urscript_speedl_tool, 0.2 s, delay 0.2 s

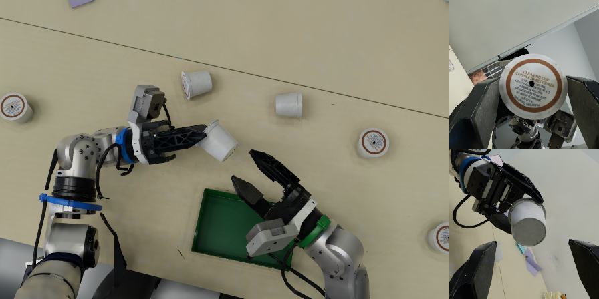R 32 678 139, -74 -1 68, 35 -86 37, 63. L -28 683 192, 93 -38 5, -33 -87 -36, 51. Camera 846, 0 97 24, 100 0 0

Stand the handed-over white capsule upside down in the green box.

speedl(in_tool([-0.001, -0.001, 0.065, 0.00, 0.01, -0.01]), a=5) # right
rq_move(59) # right
speedl(in_tool([0.000, 0.000, 0.000, 0.00, 0.00, 0.00]), a=5) # left
rq_move(125) # left
